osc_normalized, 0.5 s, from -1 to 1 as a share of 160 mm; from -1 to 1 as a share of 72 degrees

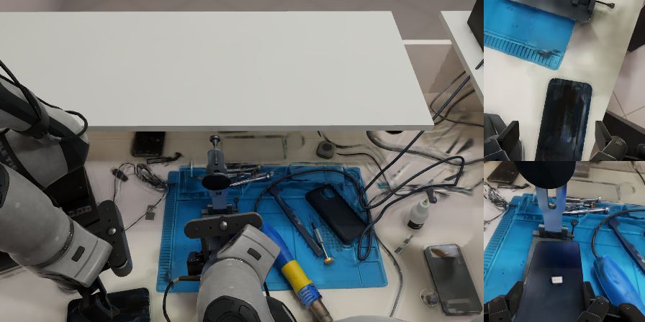R 358 25 65, 69 4 -72, 11 -99 5, 73. L 269 234 74, 7 -20 -98, -94 -34 0, 87. Camera -62 1 838, 64 0 -77, 0 -100 0

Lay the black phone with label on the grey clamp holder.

[-0.010, 0.036, -0.074, 0.028, -0.090, -0.028, 0.25, 0.000, 0.000, 0.000, 0.000, 0.000, 0.000, -0.93]
